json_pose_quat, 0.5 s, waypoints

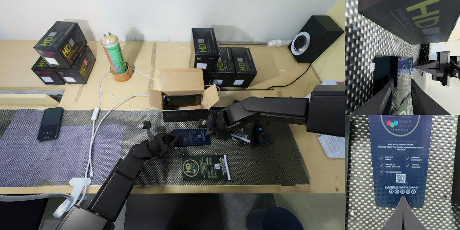R 455 -143 18, -3 38 -93, 100 9 0, 0. L 434 1 39, 48 -78 -40, 4 -44 90, 26. Base. Camera 218 26 624, 48 -3 -88, -3 -100 2
{"right": {"position": [0.455, -0.143, 0.018], "rotation": [0.140, -0.663, -0.724, -0.131], "gripper": 0.000}, "left": {"position": [0.434, 0.001, 0.039], "rotation": [0.510, 0.823, 0.147, 0.201], "gripper": 0.026}, "base": [0.000, 0.000, 0.000]}

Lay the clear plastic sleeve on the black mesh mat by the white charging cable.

{"left": {"position": [0.434, 0.000, 0.040], "rotation": [0.513, 0.822, 0.144, 0.203], "gripper": 0.004}}
